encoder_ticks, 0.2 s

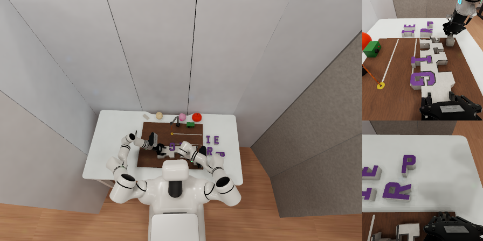R joints 52 126 -128 -64 22 107 150, 257 -183 35, -1 -43 -90, -100 2 1, 9. L joints -33 -104 97 44 -83 -72 99, 346 106 57, 3 -66 -75, -100 -4 -1, 44. Camera -140 -18 1452, 48 0 -88, 3 -100 1
2634,3482,593,1323,2304,3260,3756,9,1669,866,3152,2545,1107,1227,3171,44

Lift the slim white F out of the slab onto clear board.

2649,3473,584,1331,2327,3253,3763,19,1673,866,3159,2546,1117,1233,3165,44
